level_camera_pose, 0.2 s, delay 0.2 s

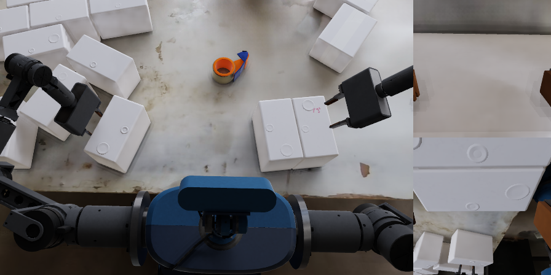R 378 826 364, -48 88 -3, 6 0 -100, 68. L -363 964 383, 15 99 -6, 36 0 93, 68. Camera 1100, 1 94 33, 100 -1 0
R594707341452588497506500400068 L409741346515599494536500593068

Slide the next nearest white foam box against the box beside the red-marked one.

R596705341453588497506500400068 L415741342518598495527500596068
